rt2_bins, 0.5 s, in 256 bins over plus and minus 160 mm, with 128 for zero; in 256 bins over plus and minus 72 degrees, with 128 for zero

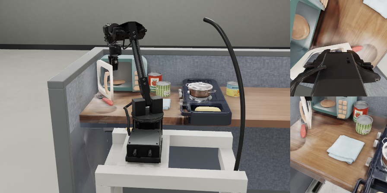R 393 174 137, 0 -3 -100, -91 -41 1, 31. Camera -938 -78 473, 94 9 -33, 9 -100 -1

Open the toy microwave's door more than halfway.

0 126 131 128 128 128 123 94
